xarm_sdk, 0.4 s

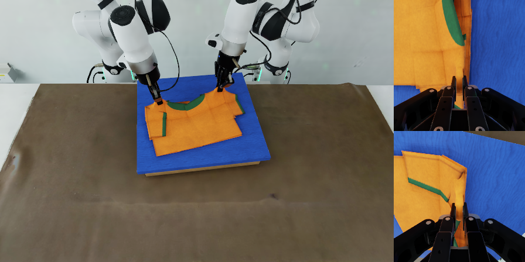R 400 -151 172, 2 18 -98, -95 -29 -7, 12. L 333 79 169, 11 -14 -98, -96 -29 -6, 12. Camera 1036 -40 884, -57 3 -82, 2 100 2
right.set_servo_cartesian([400.2, -151.2, 172.0, -175.8, 9.4, -72.2])
right.set_gripper_position(114)
left.set_servo_cartesian([333.3, 79.4, 169.0, -176.4, -9.5, -74.0])
left.set_gripper_position(114)

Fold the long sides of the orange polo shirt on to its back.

right.set_servo_cartesian([400.2, -152.2, 173.0, -175.7, 9.5, -72.4])
right.set_gripper_position(3)
left.set_servo_cartesian([329.8, 88.0, 172.1, -175.6, -9.1, -73.9])
left.set_gripper_position(0)
